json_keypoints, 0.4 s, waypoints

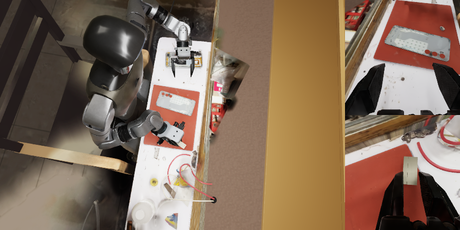R 238 -93 33, 68 -16 -72, -21 -98 2, 18. L 164 172 74, 29 -79 -53, -94 -35 1, 62. Camera 268 -267 1024, -9 26 -96, 94 33 0
{"right": {"points": [156.7, -74.0, 118.8, 242.3, -74.1, 32.5, 234.4, -111.6, 33.2]}, "left": {"points": [129.1, 266.9, 137.9, 125.6, 157.0, 74.6, 202.8, 186.1, 73.5]}}

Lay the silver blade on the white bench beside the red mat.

{"right": {"points": [126.5, -123.3, 142.6, 211.1, -119.0, 57.1, 209.7, -138.9, 57.0]}, "left": {"points": [129.1, 267.0, 137.8, 125.0, 156.8, 74.6, 203.3, 186.3, 73.4]}}
